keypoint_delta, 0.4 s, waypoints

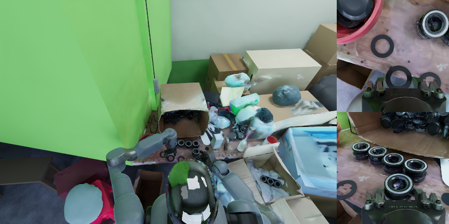R 184 1194 660, -40 58 71, 87 1 49, 60. L -21 1167 607, 0 100 -1, 94 1 35, 58. Camera 1214, -2 73 69, 100 3 0

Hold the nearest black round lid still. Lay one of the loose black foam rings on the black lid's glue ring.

R465496495509500504484499492 L502466501486500520516501488
